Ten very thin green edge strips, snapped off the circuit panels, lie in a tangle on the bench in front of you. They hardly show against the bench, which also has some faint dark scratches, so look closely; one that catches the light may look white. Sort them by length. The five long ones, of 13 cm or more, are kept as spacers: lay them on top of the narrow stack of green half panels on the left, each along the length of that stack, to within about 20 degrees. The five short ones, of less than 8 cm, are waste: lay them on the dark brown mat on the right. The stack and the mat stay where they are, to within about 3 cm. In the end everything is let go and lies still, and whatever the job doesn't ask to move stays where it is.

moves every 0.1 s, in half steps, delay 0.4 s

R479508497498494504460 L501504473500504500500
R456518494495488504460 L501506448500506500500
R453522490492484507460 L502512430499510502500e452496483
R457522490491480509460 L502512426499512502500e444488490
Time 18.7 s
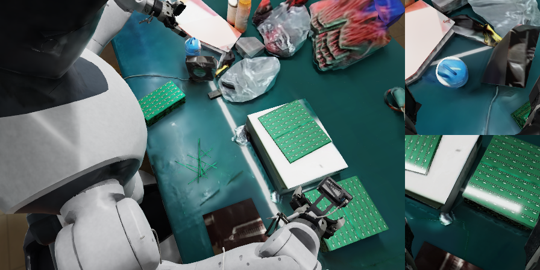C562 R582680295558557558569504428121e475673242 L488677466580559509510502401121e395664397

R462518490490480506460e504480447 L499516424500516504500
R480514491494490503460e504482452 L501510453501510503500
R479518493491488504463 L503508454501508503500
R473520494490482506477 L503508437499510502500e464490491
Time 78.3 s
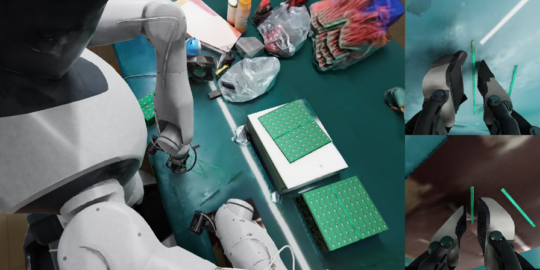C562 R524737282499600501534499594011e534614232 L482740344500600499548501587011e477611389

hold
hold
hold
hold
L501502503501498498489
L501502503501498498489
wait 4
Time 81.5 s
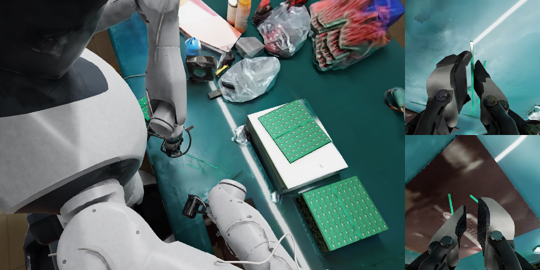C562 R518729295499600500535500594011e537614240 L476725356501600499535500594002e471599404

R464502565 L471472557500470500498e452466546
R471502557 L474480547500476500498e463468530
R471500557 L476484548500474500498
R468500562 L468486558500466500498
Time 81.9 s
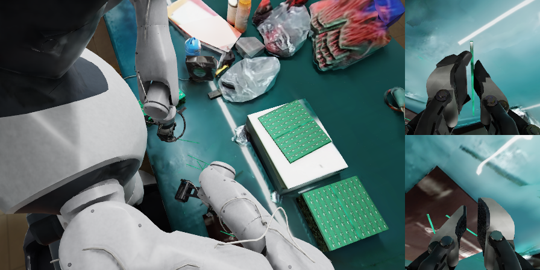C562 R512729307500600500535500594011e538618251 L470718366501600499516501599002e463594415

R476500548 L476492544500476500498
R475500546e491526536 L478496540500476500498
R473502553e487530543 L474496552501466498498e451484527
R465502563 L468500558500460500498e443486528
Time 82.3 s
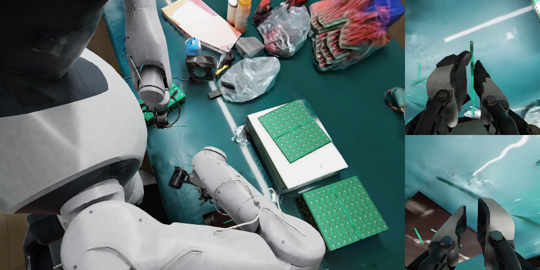C562 R506729318499600500535500594011e538623261 L464714377501600499494501600002e453589423

R468504558 L470502554500460500498
R471506553 L474506547500460500498
R474506547 L475510541500462500498
R484504530 L487508527502478501498
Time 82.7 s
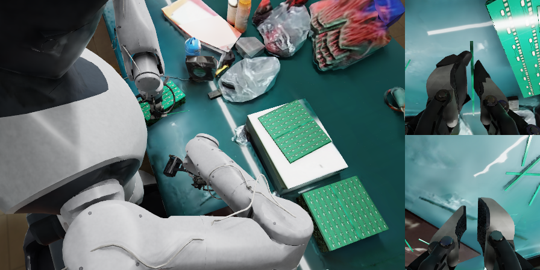C562 R501730328499600500535500594011e536627270 L459714386501600500472501596002e442587430

R486506525 L490512522502480501498e489502503
R486508525 L490514522500478500498e489504503
R487506523 L488514521500482500498
R489506519e489518512 L492514514501490498498
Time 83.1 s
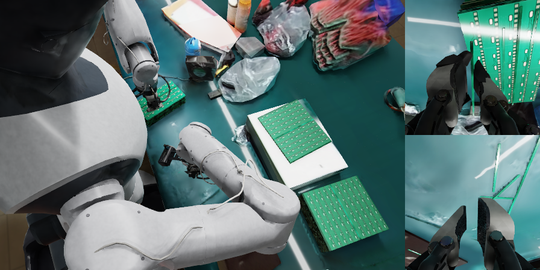C562 R497731336499600501534500594011e533630278 L455715394501600500450501587002e431588434

R490506518e488518509 L495516509
R489506517 L496518507
R491504511 L499512506502498501498
R494504511 L498512504
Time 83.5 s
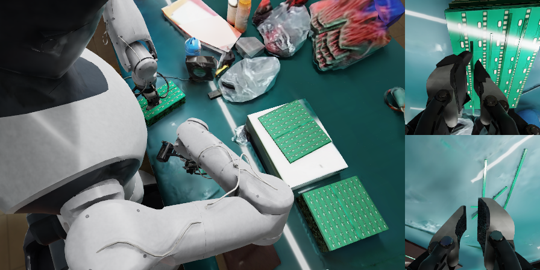C562 R495732339500600501534500594011e532631281 L454717397502600500440501580002e429589435

R493506512 L502514501
R494506511 L502512501e516502495
R493504508 L502508501e515500494
R495502509 L498508504
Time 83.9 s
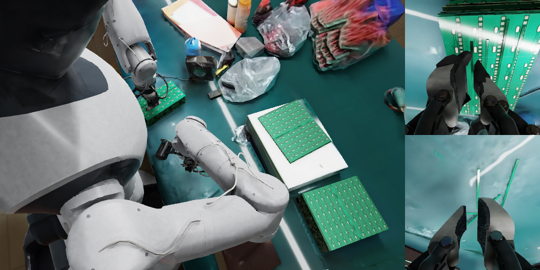C562 R494733341499600501534500594011e530633283 L453719397501600500439500579002e430591435

R496500507 L500506504
R497500505
hold
R496500503
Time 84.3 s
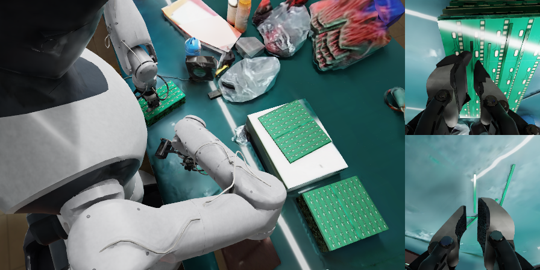C562 R493734343500600501534500594011e530634284 L453721397501600500439500579002e431592435

R496500503
hold
hold
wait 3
R499506502 L500500500500500500514
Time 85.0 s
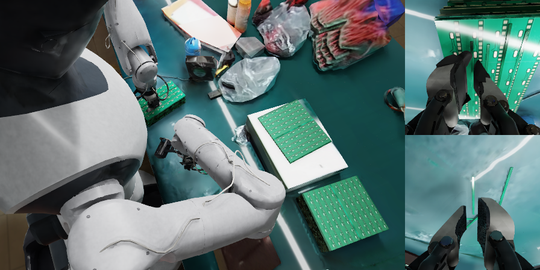C562 R493734343499600501534500594011e529634284 L453722398501600500439500579002e432592435

R499512502 L500500500500500500509
R497516501 L500500500500500500506
R498516499
R498512499
R498510499
R498510499
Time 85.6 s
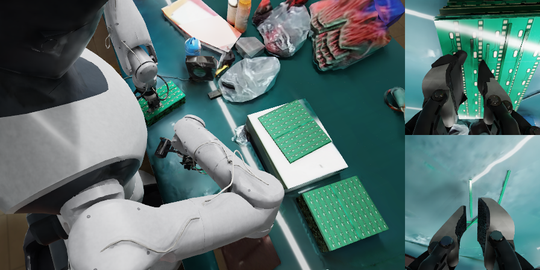C562 R493736344499600501534499594011e529635285 L453722398501600500439500579010e432592435

R499510497
R499508497
R501506498
R501504498
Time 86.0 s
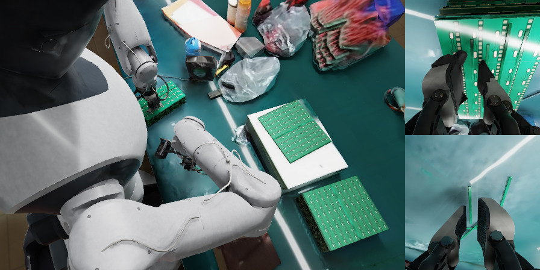C562 R492738344499600501534499594011e528636285 L453722398501600500439500579010e432592435

R501504498
R499506497
R499504497
R499502497
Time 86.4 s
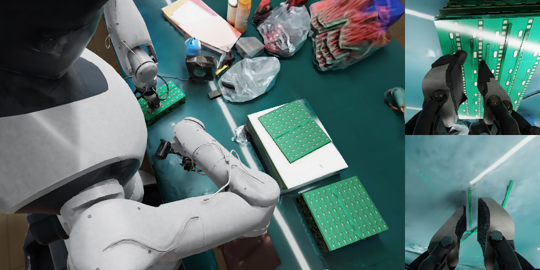C562 R492739344499600501534499594011e528637285 L453722398501600500439500579010e432592435

R499502497
R499502497
R500502496
R500502496
R499502497
R499502497
R499502497
R499502497498500499489
R499502497498500499489
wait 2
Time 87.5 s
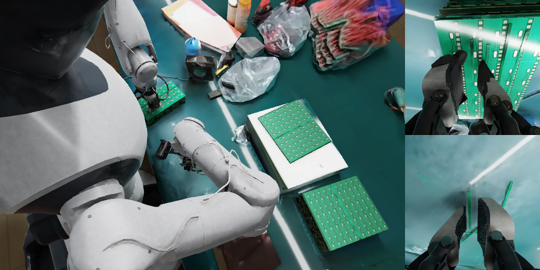C562 R492739344499600501534499594011e527637285 L453722398501600500439500579010e432592435

hold
hold
R501492498 L500488500
R501482498 L500476500
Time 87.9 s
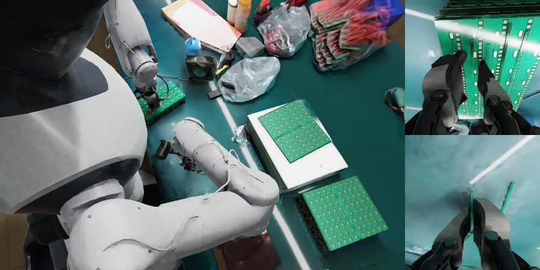C562 R492739344500600501534499594002e527637286 L453722398501600500439500579010e431591435

R504468502 L501460498
R504460505 L501452498
R505472507 L501468498
R505488507 L500488500
R504494505
R504494505
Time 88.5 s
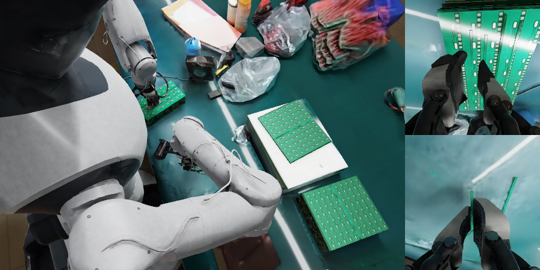C562 R492735343499600500534501594002e528636285 L453715398501600501439500580010e429588435

R504496505
R503498504
hold
hold
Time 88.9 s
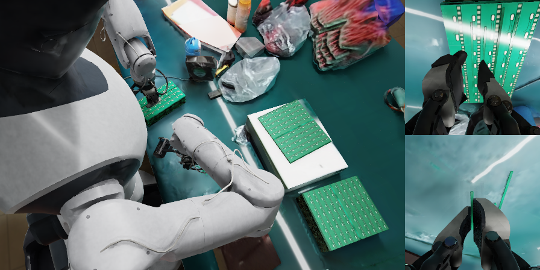C562 R492733343500600500534500594002e529634285 L453714398501600501439500579010e428586435

hold
R513490480 L518502480500506500500
R526480462 L536502463500514500500
R539482446 L553506454498520499500
R543488439 L556510453498522499500
R545490436 L555512450500524500500
R527494460e511494451 L534508468500516500500e558502470
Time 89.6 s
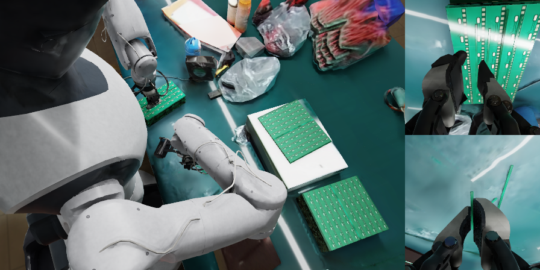C562 R494731340500600501534500594002e531632281 L456713394501600500443500582010e432587433

R527498460e507498449 L534510468500514500500e557502467
R531500448 L544516462503520499500
R540500435 L555518450501524498500
R530500455 L536514463498516499500
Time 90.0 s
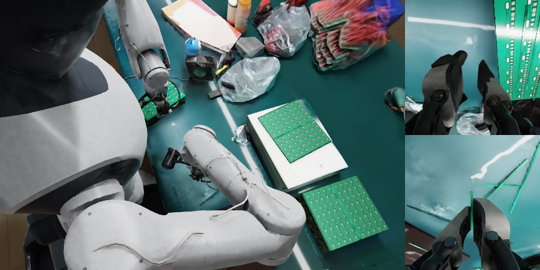C562 R503729330500600500534500594002e536628269 L465715385501600499455501589010e446589428

R530500455 L538514464498516499500
R534500446 L547518457500520500500
R541500434 L557520447500522500500e558514441
R528500454 L538514464498514499500e540506456
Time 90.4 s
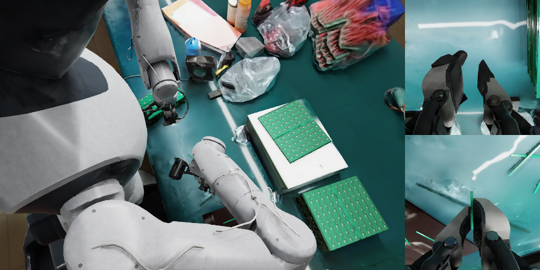C562 R509729321500600501534499594002e537626258 L474718378501600500467500594010e457591420

R526500457 L538514464499516497500
R529500452 L543518460500520500500
R536500442 L554520448500524500500
R525500459 L538514464501516498500
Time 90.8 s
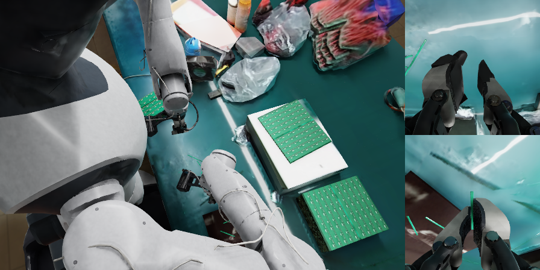C562 R516729311500600500534500594002e537623248 L482721370501600499480501598010e466593411

R524500461 L539514462499516497500
R527502455 L546520454498522499500
R530504450 L548518454500524500500
R532508451e492478473 L546520454500528500500
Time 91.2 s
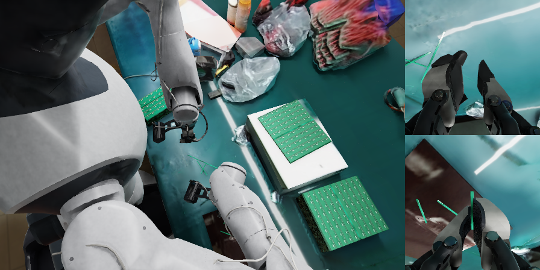C562 R522729302500600501534499594002e535620240 L490724363501600500493500600010e472596402

R530512455e495478479 L545520456498528499500
R525510463 L535516467500522500500
R517514473 L528516474501520498500e505526478
R512518479 L524516477501522498500e503528486
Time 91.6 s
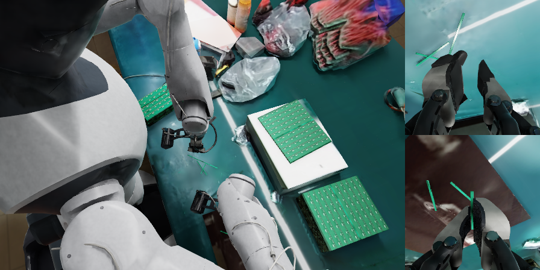C562 R527729294499600501534499594002e534617233 L499728354501600499511501599010e477599392

R511518481 L519514474497518501500
R504514484e505492507 L517508477497514501500
R502514488e507492513 L513508484500512500500
R504512493 L511510488500514500500e499520497
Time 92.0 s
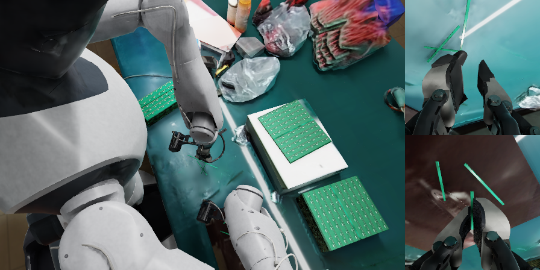C562 R531732288500600501534499594002e533615231 L505731349501600500527499596010e479602385

R503512495 L509510489500514500500e497522505
R500512496 L508508486498510499500
R497512496 L508506486498508499500
R497510496 L507506488498506499500
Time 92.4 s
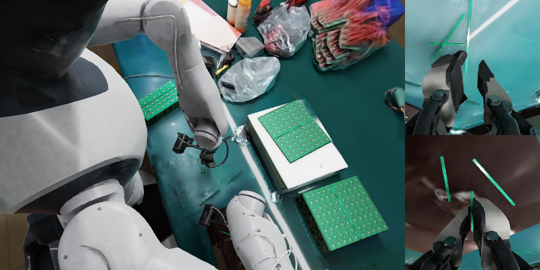C562 R532735286500600501535500594002e534615232 L508733346501600500538500593010e480605383

R499510497 L506506489500506500500e497520505
R497508496 L504504493e496518507
R496504498 L502502492
R496502498e505494507
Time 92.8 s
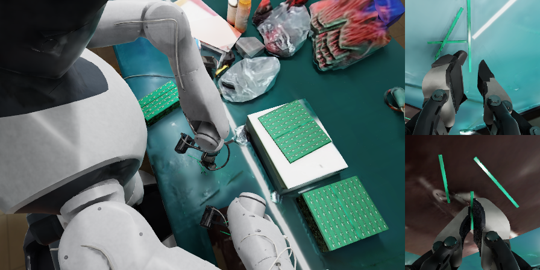C562 R533736285500600501535499594002e534615232 L509734345501600499543500590010e480608382

Re505494507
hold
hold
hold
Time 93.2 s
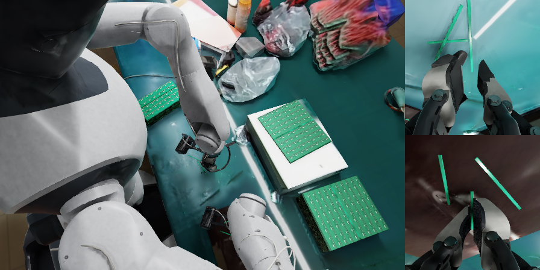C562 R533737285500600501535499594002e534615233 L510735344501600500545500589010e479610383

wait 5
R500500500500500500514 L500506500
R500500500500500500510 L499512502499498502500
R500500500500500500507 L497516501
L497516501500498500500
L497512501e493522512
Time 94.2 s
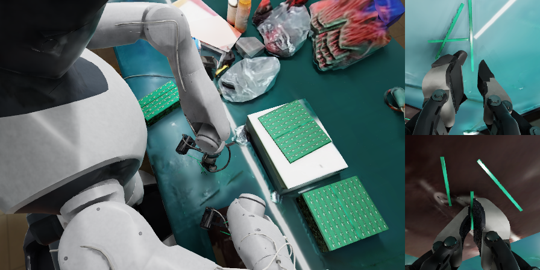C562 R533737285500600500534500594004e534615234 L510735344501600499545500589010e479610383

L500508500e492522514
L499508497
L501508498
L502506501
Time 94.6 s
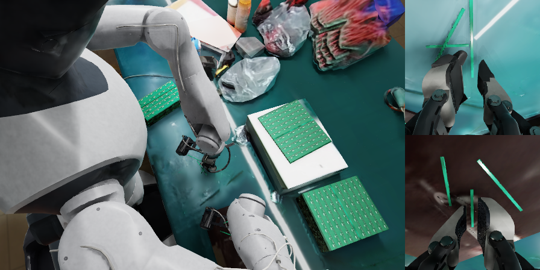C562 R533737285500600500534500594011e534615234 L510738344501600499544500590010e479613383

L500504500
Re504492509 L498504499e493514508
Re504492509 L500506500e492516510
L500506500
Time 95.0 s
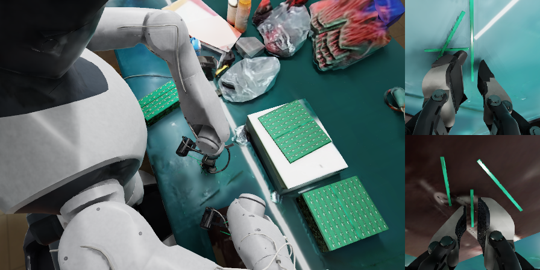C562 R533737285500600500534500594011e534615234 L510739344501600499543501590010e478616385

hold
hold
hold
hold
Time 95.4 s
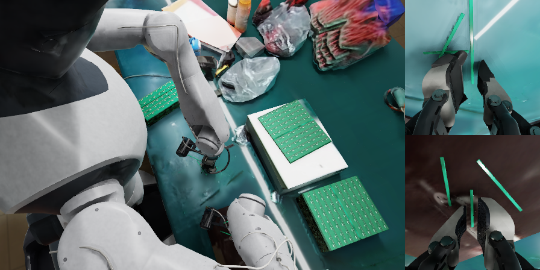C562 R533737285500600500534500594011e535614235 L510740344500600499543501590010e477618385

hold
hold
L500500500501500498489
L500500500501500498489
hold
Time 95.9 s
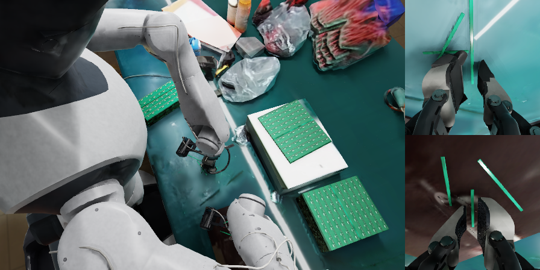C562 R533737285500600500534500594011e535614235 L510740344500600499543501590010e477618386

hold
hold
hold
R500488500 L500492500
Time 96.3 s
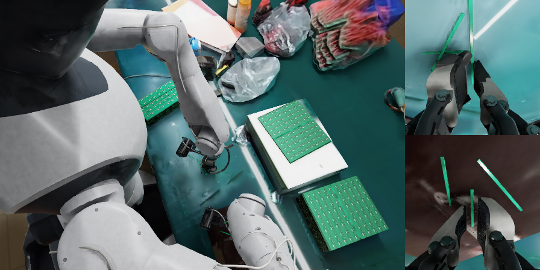C562 R533737285500600500534500594011e535613235 L510740344501600499543500590002e477618386

R500476500 L500482500
R500462500 L502470501
R501454498 L502462501
R502470501 L502476501
R502490501 L503490499
hold
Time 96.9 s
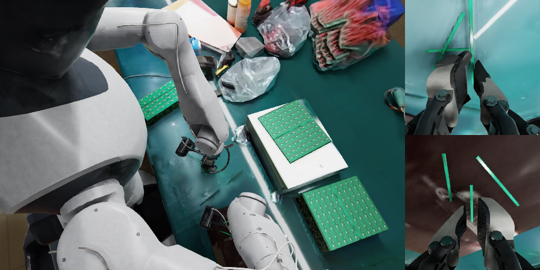C562 R533733285500600500534500594011e534612233 L510737344501600499544500590002e477616386

hold
hold
R488500521500504500500 L488486518499496502498
R476500544500506500500 L475474537499492502498
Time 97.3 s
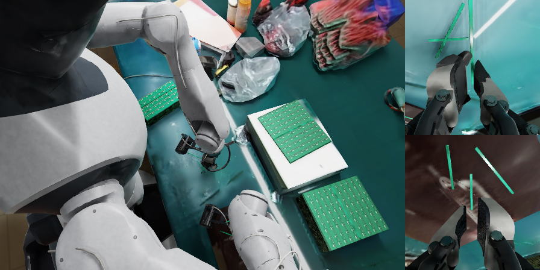C562 R533729285500600500534500594011e534610232 L510734344501600499544500590002e477612389

R465500563502508501500 L471468553500484500498
R462500568502510501500 L468464553500478500498
R461500570502510501500 L468464553500476500498
R474502543 L484478530500488500498
R476502539500504500500 L481478531500486500498
R472502551500510500500 L471470544498480499498
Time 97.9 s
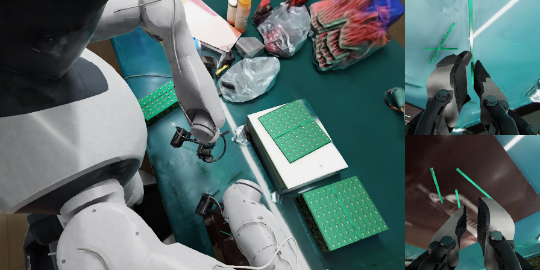C562 R528729295500600500542500591011e536612238 L504728353500600499533500594002e474608397

R465500567502510501500 L467464555498476499498
R476500544 L480474537500484500498
R477500542500506500500e498526529 L478478536500484500498
R474502547500512500500e497532535 L471476548500478500498
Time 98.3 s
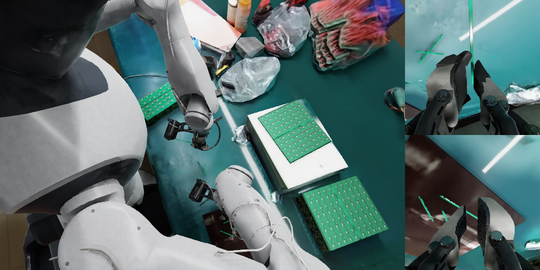C562 R522729305500600501548500588011e538616246 L499723361501600499521501598002e469603407

R465502559502512501500 L465474559500474500498
R476502539 L476484539501484498498
R478500540502506501500 L475490541500482500498
R475502546500512500500 L466490552500476500498
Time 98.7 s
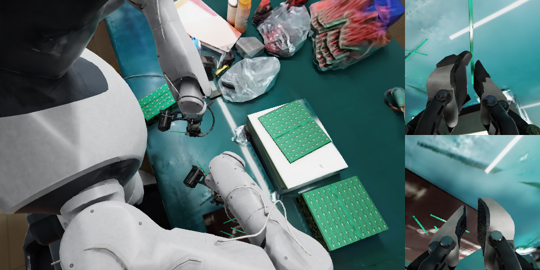C562 R517729314500600500554500584011e538620254 L493717370501600499507501600002e462599416

R471500553500512500500 L462488564500472500498
R468502553500512500500 L460492560500472500498e445482534
R470502554503514499500e486534538 L462498564500470500498e445484529
R473502545502510501500e487532527 L468500553500474500498
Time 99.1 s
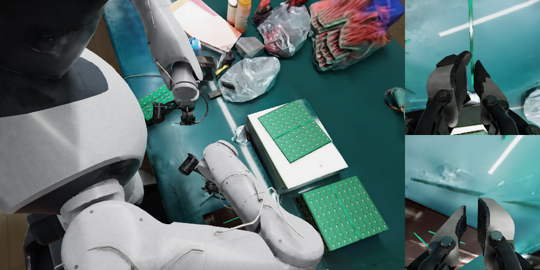C562 R513729322500600500560500580011e538624262 L487714380501600500491500600002e452596424

R471504541501514503500 L469502552500470500498
R472506546500518500500 L466502554500466500498
R479504534500510500500 L474502538500476500498
R481506531502510501500 L476508530500476500498e475496509
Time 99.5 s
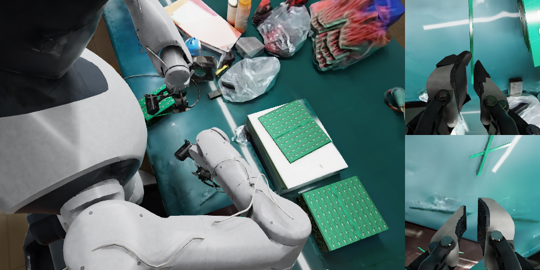C562 R507729332500600501567500574011e536628270 L480713392501600500471501596002e441594431

R484508530500514500500 L477510533500472500498e476498507
R481506526500510500500 L480510532502478501498
R486506522502510501500 L488512525500484500498
R488508518500512500500 L489518519500488500498
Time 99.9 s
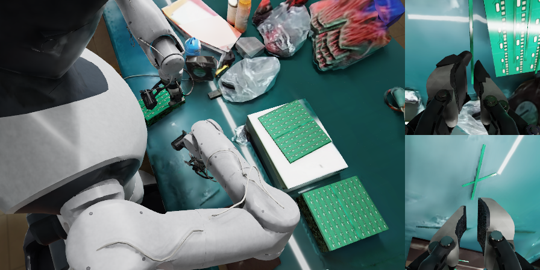C562 R504730338500600501575499566011e533632275 L475714400502600500452501588002e432595435

R489508517500512500500 L490518518500490500498
R489506512502508501500 L491514511500494500498e508496498
R492504510500506500500 L496512507e516492495
R494506511500508500500 L499512506
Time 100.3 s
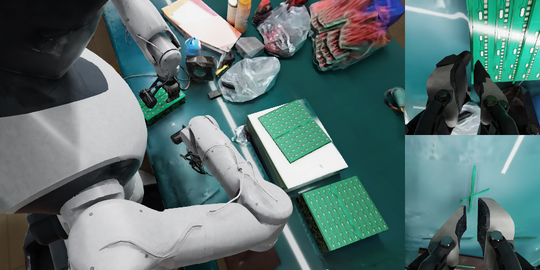C562 R502732343501600501580499560011e531635279 L472716405501600500442501581002e428595436

R493506512500508500500 L500514504
R493506508499508502500 L499514502
R493504508 L499512502
R496504507 L502510501
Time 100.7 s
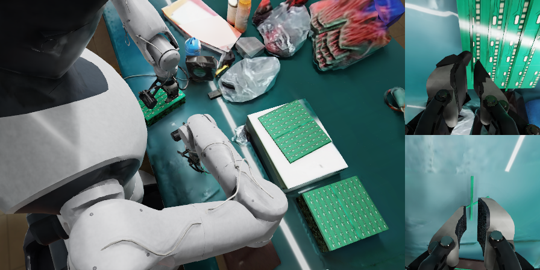C562 R500733345501600501584499555011e530636280 L471719406502600500439501580002e429595436

R495502504 L502508501e515496494
R496500503 L502504501e514494496
L500500504
hold
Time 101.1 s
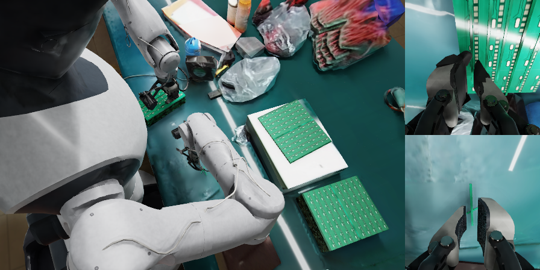C562 R500734346500600500585500552011e529638282 L471721407501600500439501580002e430596435

hold
hold
hold
hold
